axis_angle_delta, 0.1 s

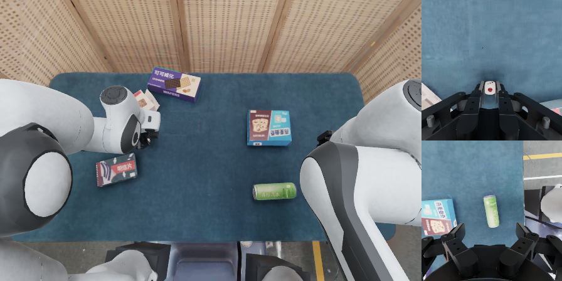R 321 -253 312, -3 -2 -100, -100 0 3, 85. L 465 283 26, 0 0 -100, -100 -9 0, 16. Camera 166 0 866, 36 3 -93, 10 -100 0

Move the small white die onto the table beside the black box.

left position: -0.1 -0.1 0.0; rotation: -0.71 0.01 -0.71 0.1; gripper: 0.5
